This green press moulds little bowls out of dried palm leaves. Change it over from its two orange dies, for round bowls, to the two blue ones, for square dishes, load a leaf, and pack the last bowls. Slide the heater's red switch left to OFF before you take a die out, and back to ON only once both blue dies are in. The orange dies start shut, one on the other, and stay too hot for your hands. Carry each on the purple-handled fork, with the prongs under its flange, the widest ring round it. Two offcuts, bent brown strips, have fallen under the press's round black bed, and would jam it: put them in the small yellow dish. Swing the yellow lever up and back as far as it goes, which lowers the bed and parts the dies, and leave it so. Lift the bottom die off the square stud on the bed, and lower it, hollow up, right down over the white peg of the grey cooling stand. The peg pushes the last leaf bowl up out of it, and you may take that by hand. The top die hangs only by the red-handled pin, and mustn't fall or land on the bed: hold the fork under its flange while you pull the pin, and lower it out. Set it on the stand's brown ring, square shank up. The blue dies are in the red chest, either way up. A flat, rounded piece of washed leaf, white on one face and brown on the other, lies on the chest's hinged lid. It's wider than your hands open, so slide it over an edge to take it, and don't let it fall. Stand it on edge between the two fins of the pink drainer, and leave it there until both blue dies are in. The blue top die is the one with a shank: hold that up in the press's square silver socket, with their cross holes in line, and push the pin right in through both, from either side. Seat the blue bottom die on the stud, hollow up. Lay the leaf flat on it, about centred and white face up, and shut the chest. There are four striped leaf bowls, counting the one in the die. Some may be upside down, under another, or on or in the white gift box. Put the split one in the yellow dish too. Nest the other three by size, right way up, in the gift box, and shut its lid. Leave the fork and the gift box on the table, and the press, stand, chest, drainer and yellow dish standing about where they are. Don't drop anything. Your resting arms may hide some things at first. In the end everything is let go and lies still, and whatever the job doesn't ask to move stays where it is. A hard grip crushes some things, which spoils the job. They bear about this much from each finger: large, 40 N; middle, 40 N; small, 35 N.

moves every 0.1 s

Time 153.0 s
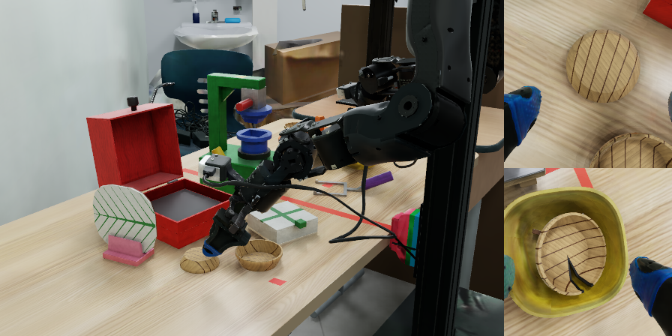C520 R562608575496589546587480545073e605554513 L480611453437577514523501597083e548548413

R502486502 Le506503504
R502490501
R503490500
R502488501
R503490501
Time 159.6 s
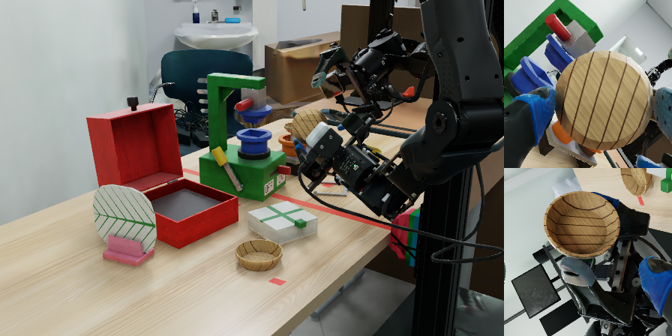C520 R528571500435538434551586499085e609554505 L520575496447468578566426514064e562551420

L502494503505500502500
L503494503505500502500
L503493504505500502500e487502503
L504493503506500502500e484502502
L503494502504501502500
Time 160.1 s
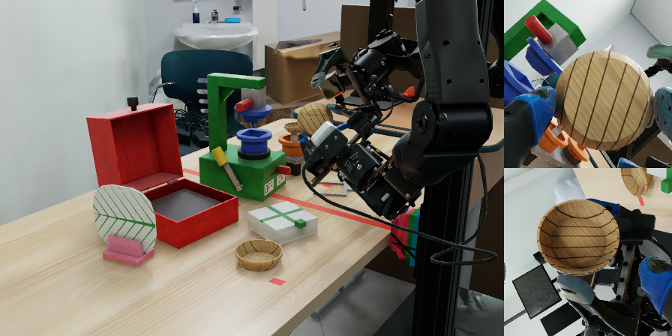C520 R528571500435537434551586498085e609554505 L523572498449460576568427507064e558552421

L499497500
L498497499
L497497499
L497498499
L497498499
L497497499
L498498499
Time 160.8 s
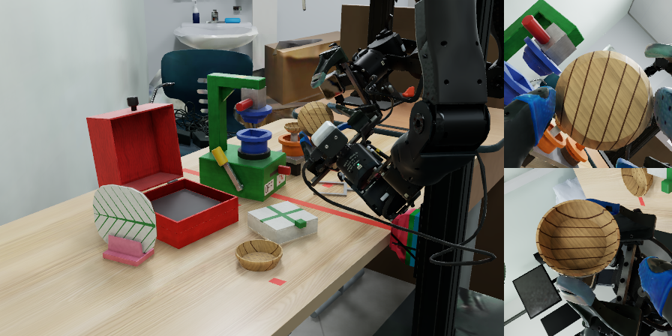C520 R528571500435537434551586498085e609554505 L523572498449460576568427507064e557552422

L498499499
hold
hold
R494504496502498500500
R490507492503496500500
R489506491503495500500
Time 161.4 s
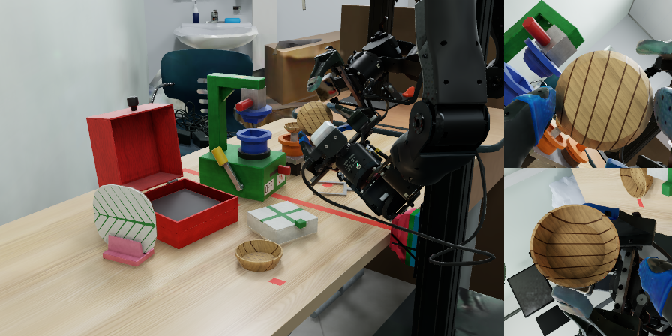C520 R526573498437538433551586501085e607554505 L523572498449460576568427507064e557552422

R493504495502497500500
R494503496
R495504495
R495504494
R496503496e500500503
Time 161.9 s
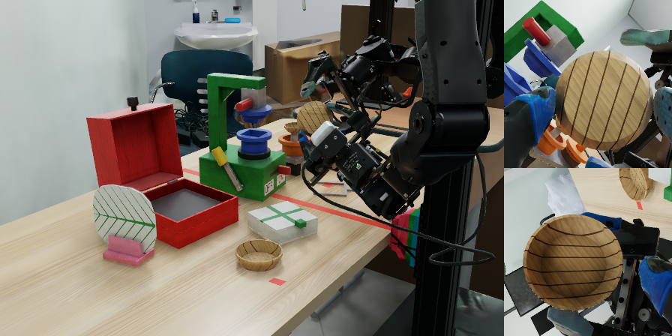C520 R523575495438539432550586503085e605555505 L523572498449460576568427507064e557552422

R496503496e500500504
R497503496
R499503498
R499502499
R500501500501500500494
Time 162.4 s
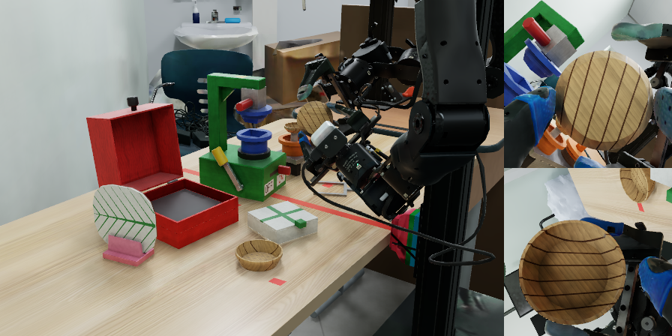C520 R522576494438539432551586503084e605555506 L523572498449460576568427507064e557552422

R500500500501500500494
R500500500500500500487
R500501500500499500487
R500500500500499500487
R500500500501500500487
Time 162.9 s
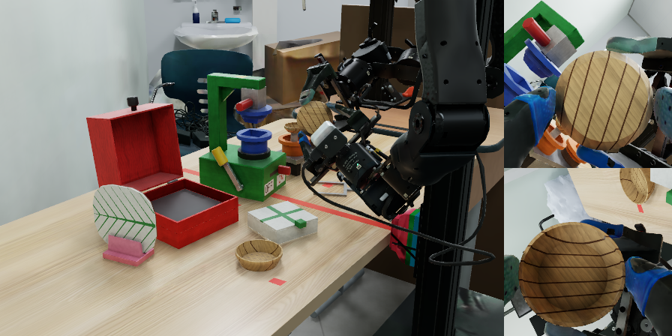C520 R521576494438539432550586504065e605555506 L523572498449459576568427507064e557552422

R500500500500500500487
R501500500500500500487
R500500500500500500494
R500500500500500500494
R500500500500500500494
